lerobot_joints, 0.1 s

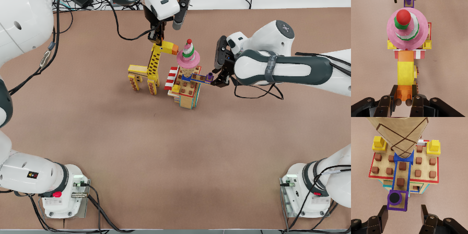R joints 46 -4 -4 -139 36 153 -68, 397 -131 215, 8 43 -90, 99 -17 1, 57. L joints -13 15 -39 -84 11 96 54, 445 87 399, 0 0 -100, -96 27 0, 26. Camera -89 23 1038, 35 1 -94, 0 -100 -1
{"right_j1.pos": 45.7, "right_j2.pos": -4.0, "right_j3.pos": -4.2, "right_j4.pos": -139.4, "right_j5.pos": 36.3, "right_j6.pos": 153.2, "right_j7.pos": -68.5, "right_grip.pos": 63, "left_j1.pos": -13.0, "left_j2.pos": 14.9, "left_j3.pos": -38.9, "left_j4.pos": -84.3, "left_j5.pos": 10.8, "left_j6.pos": 95.9, "left_j7.pos": 54.0, "left_grip.pos": 29}

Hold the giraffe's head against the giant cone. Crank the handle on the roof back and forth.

{"right_j1.pos": 44.3, "right_j2.pos": 4.3, "right_j3.pos": -7.0, "right_j4.pos": -128.1, "right_j5.pos": 37.0, "right_j6.pos": 141.5, "right_j7.pos": -82.0, "right_grip.pos": 62, "left_j1.pos": -13.0, "left_j2.pos": 14.9, "left_j3.pos": -38.9, "left_j4.pos": -84.3, "left_j5.pos": 10.8, "left_j6.pos": 95.9, "left_j7.pos": 54.0, "left_grip.pos": 0}
